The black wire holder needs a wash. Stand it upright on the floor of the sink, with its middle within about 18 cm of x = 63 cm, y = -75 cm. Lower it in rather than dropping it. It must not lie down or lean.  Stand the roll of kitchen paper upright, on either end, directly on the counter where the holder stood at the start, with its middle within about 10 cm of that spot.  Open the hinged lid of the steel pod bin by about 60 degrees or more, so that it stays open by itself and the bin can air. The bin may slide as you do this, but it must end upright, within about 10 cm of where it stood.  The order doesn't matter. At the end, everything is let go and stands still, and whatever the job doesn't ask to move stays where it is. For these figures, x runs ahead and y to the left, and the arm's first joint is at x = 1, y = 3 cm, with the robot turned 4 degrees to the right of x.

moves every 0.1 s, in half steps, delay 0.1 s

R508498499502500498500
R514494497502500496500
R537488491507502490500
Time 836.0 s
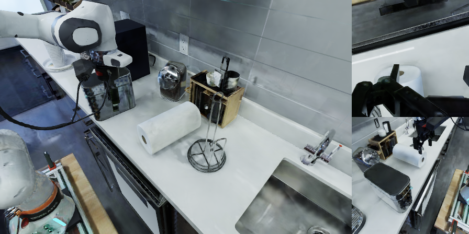C543 R437621394496599485453512588088e363535313

R557480486509502485500
R580472476512502479500
R590466470514502475500
R582466470514500477500
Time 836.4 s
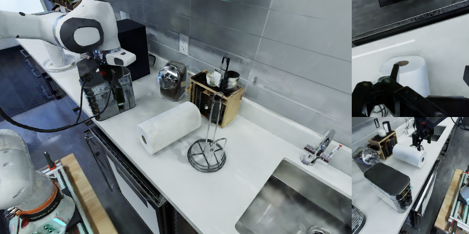C543 R445618393502599489456511589088e362535313

R582466468514500475500
R585468466514498473500
R589470464514498471500
R564478466510498479500
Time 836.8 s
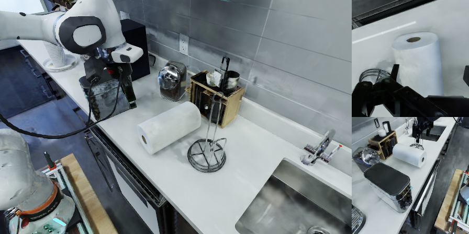C543 R460612390515599497459509591088e361535312

R564478466510500479500
R572476467510500477500
R585472466512500473500
R564478468510498479500
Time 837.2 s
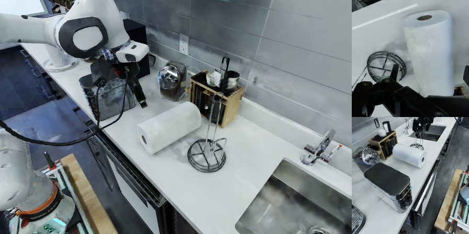C543 R471608387525597503461508592088e359536311

R564478466510498479500
R570474467510498477500
R581470466512498473500
R562478468508498478500
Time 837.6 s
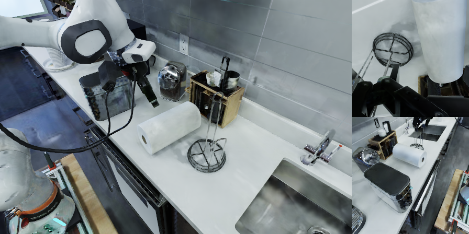C543 R482604384535593508463506593088e359536311

R564480468508498478500
R570478471510500477500
R582474468510500475500
R566482471507500480500
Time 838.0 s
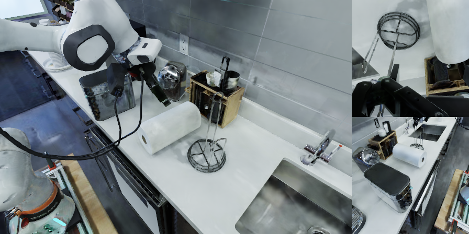C543 R490601382544589513464504593088e360536311

R570484473507498480500
R578482475508498476500
R588478472510500475500
R568486475505500480500
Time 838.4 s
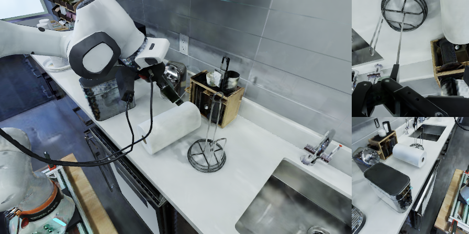C543 R501597379553583518466502594088e362535312

R564490476505500482500
R561490482503498482500
R561490482503498484500
R555492482503498486500
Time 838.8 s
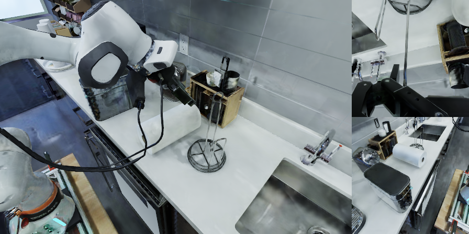C543 R510595376560577521467500594088e366534313

R551494486501498488500
R545494489501498490500
R539496493501498490500
R535496492501498492500
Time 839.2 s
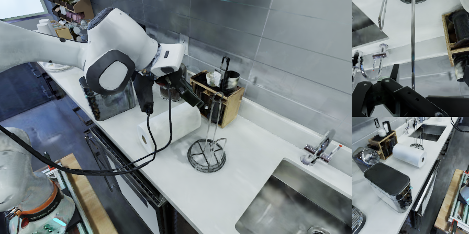C543 R517594375564573523467499595088e370533315

R533496492499498492500
R527496492498498494500
R524498494498498494500
R524500494
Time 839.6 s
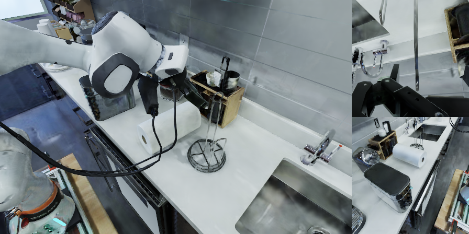C543 R520594375565572523468499595088e372533315

R520502495
R516500495
R514498495
R511496493
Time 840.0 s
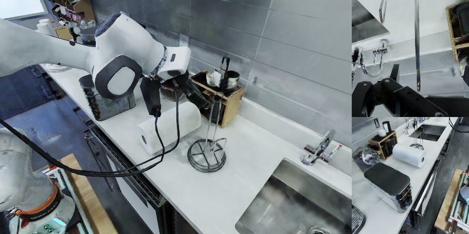C543 R521595375566572523468499595088e373532316

R511496493
R509496493
R508498495
R506498496
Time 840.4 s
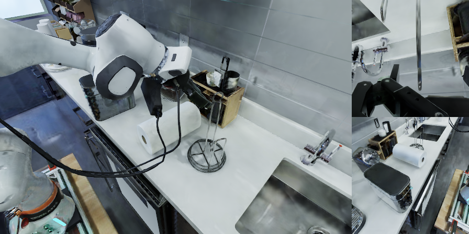C543 R522594374566571523467500594088e374532316

hold
hold
hold
hold
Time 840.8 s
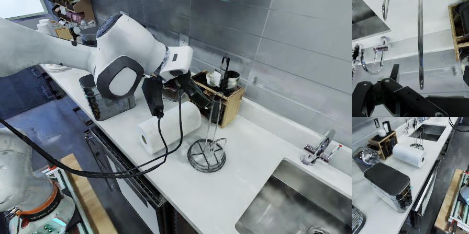C543 R523594374567571523467500594088e374532317

hold
R506510502500500500495
R516520505500500500495
R530536508500500500486
R539544511500500500490
R541544511500500500492
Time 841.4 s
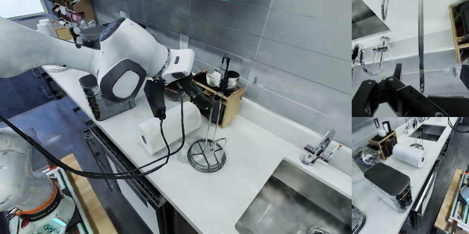C543 R525597375567571523467501594077e377532318

R539538513500500500493
R533530512502500500493
R525522512502500500493
R519516511
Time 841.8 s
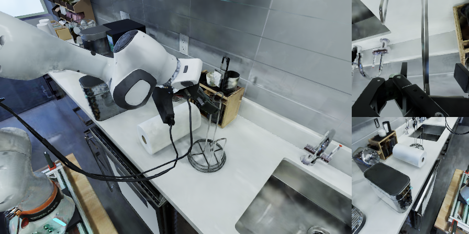C543 R530603376567570523467501594066e384532321

R515512511
R509508511
R509508511
R509510511
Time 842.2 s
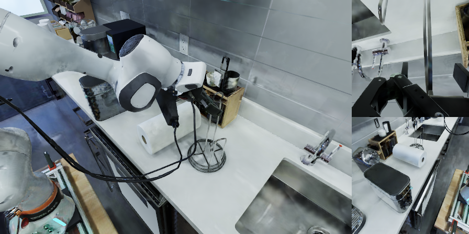C543 R533605376567570523467501594066e387532323

R511512511
R507508511502500502460
R503506510502500502460
R501502510502500502460
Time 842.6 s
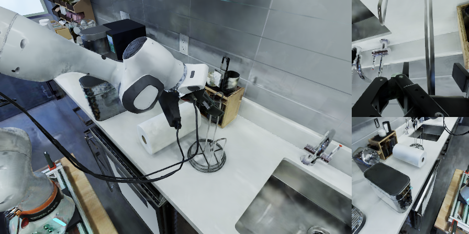C543 R535607376567571522467501594054e389532324

R497500510502500502460
R497498510502500502460
R495500508502500502465
R496502506502500502475
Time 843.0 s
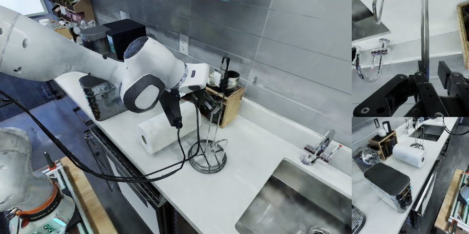C543 R535606377567570523467501594025e389532324

R496502506502500502476
R496502506502500502476
R496502506
R496502504
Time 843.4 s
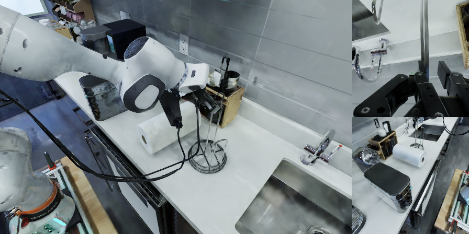C543 R535606377567570523467501594024e389532324

R496502502
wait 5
R498494498
R498486498
R502468494
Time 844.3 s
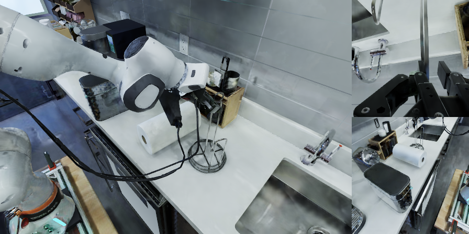C543 R535607378567571523467500594024e389532324

R509450489
R526434470500504498490
R546420451500506494490
R563422436501506492490
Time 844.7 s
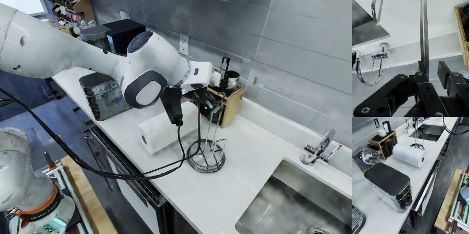C543 R536605376564573522469499595024e390532323

R573430429499506490490
R581444427499506490490
R587458430499506492490
R591464434499506492490
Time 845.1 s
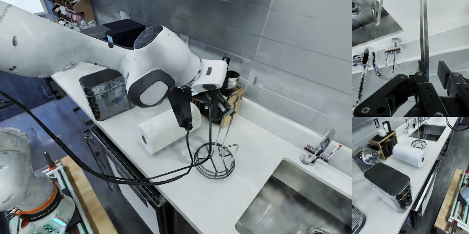C543 R543600365565573520473498596024e392532323

R593466434497508492490
R578464451497506490490
R578464449497506490490
R580462443497506490490
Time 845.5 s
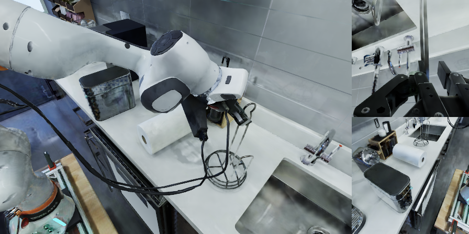C543 R553600356566573517478498597024e398533325

R585462432497506492490
R574460439497506492490
R579462435497506492490
R581462431497506490490
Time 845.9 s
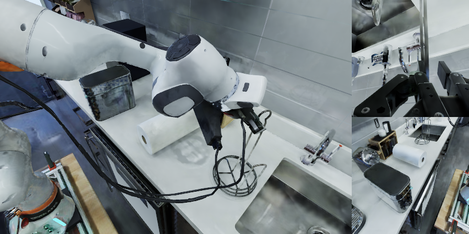C543 R561600348566573515481498598024e404535327

R587464426497508490490
R577464435495506490490
R579464431495506492490
R583464430495508492490
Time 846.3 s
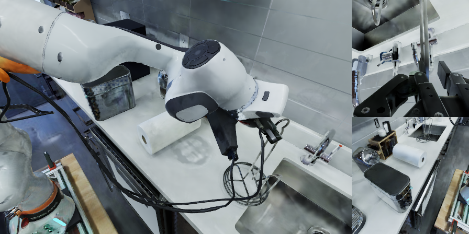C543 R570600339567573512485498599024e412538330

R588464422497508492490
R577464431495508492490
R579466429495508492490
R583466428495508492490
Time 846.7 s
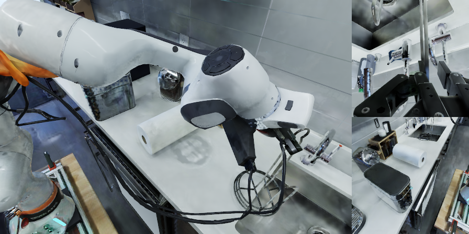C543 R578600331568573509489498599024e418541331

R588464420497508492490
R577464429497506492490
R579466425495506492490
R583468426495508492490
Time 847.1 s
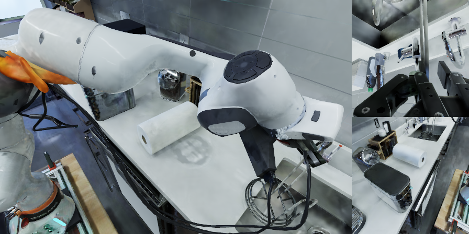C543 R586600323568573506493498600024e426545331

R588470420497508492490
R575470433497506492490
R575484431497506492490
R577494431497506492490
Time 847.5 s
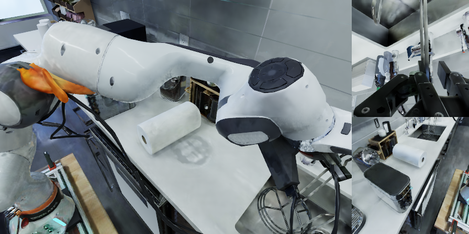C543 R594600314568573503496499600024e434551330

R568494441497506492490
R560516444497506490490
R552534451497504490490
R541526461499504490490
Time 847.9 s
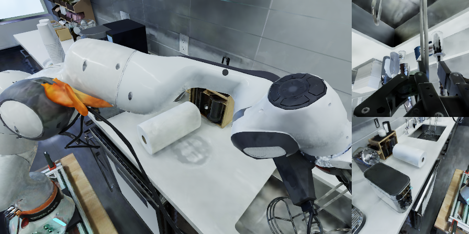C543 R601606308567574501499499600024e441558329

R534534468497502490490
R528538472497502488490
R522538475497502488490
R518548475497502488490
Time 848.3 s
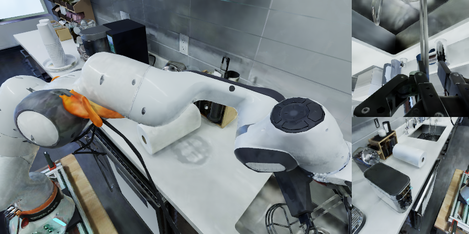C543 R604618307567575501500499600024e446563328

R514556475497500488490
R510550473497500488490
R508554472497502488490
R506556472497502488490
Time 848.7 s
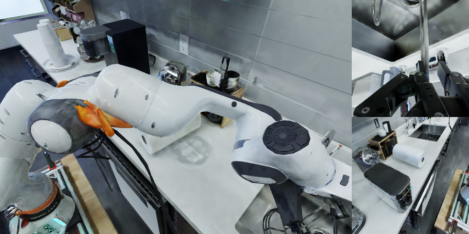C543 R605629307567574501500499600024e448566328

R506544474497502488490
R506540474497502490490
R508530472497502490490
R508522472497502490490
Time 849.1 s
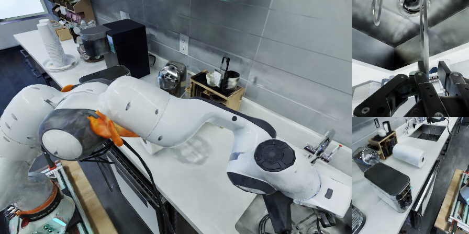C543 R605642307567574501500499600024e451570327

R508502472497502488490
R508496472497502488490
R508492474497502488490
R508492474497502490490
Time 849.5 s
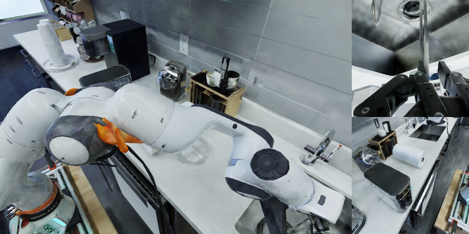C543 R605649307567574501500499600024e453573327

R506492474497502490490
R506492474497502490490
R504498474497502492490
R504504474497502492490
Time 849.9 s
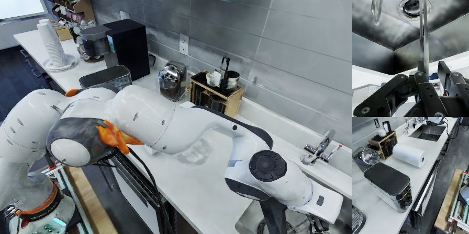C543 R605649307568573501499499600024e453573327

R502508474499502492490
R502512472498502494490
R500514472498504494490
R500514472498504496490
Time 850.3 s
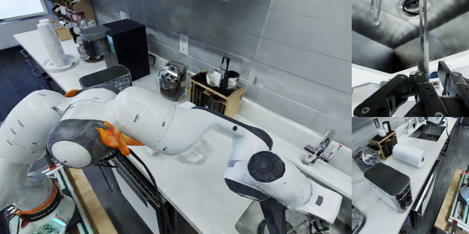C543 R606649307569572501499499600024e453573326

R500514472
R498514472
R498514472
R498514472
R498514474
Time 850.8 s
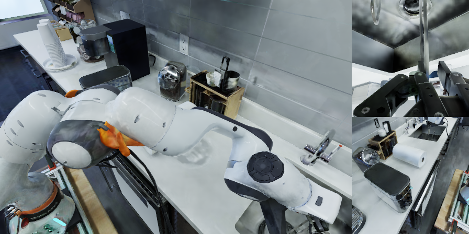C543 R606649306570571501500499600024e453574326

R495514480
R495514486
R495514490
R495514490
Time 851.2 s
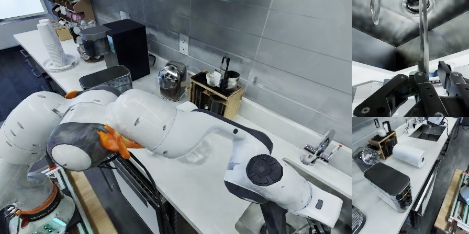C543 R606649305571571500500499600024e453574325

R495514490498500500536
R495514490498500500536
R495514490498500502536
R498504494498500500528
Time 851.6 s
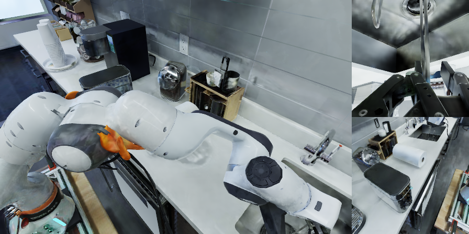C543 R606651304570571500501499600037e454574325

R502490500498498498519
R502482504498498498510
R502484504
R500486502
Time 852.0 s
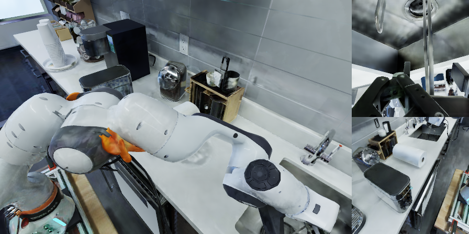C543 R606652303571571499501500600060e454575324

R500488502
R498492502
hold
R496502502
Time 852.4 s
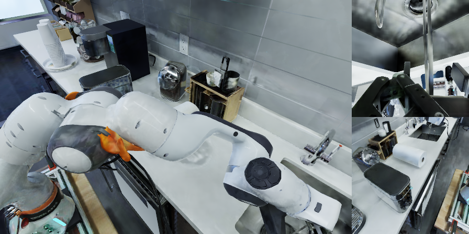C543 R606650303571570499501500600060e454574324

R496506502
R496506502
R488498501502500502505
R480490501502500502505
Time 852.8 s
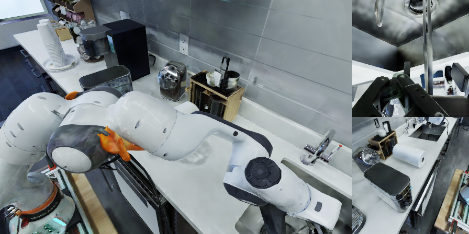C543 R606650303571570499500501600061e453573324

R458466499502500502518
R440444500502500502514
R430414499502500500520
R426394501500500500511
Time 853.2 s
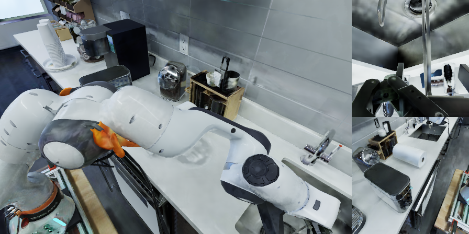C543 R603646303571571500500500600078e450569324

R434378501500500502508
R444372504
R456396501
R466422500504506504500
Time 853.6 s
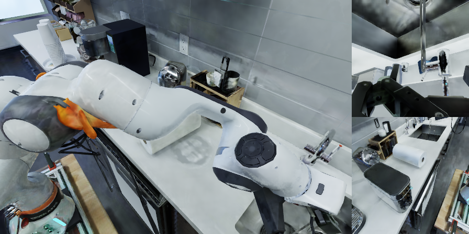C543 R596627304572570500498502600088e442558325

R476462496504506502500
R484490495502506502500
R492504495502506502500
R496508496502506502500
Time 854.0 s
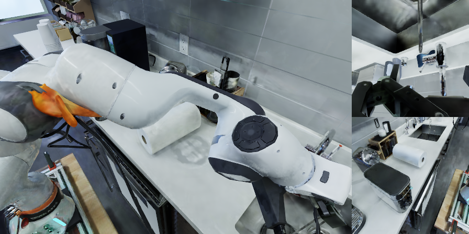C543 R593619304571570501498501600088e436553325

R498502496502506502500
R500500496502506500500
hold
hold
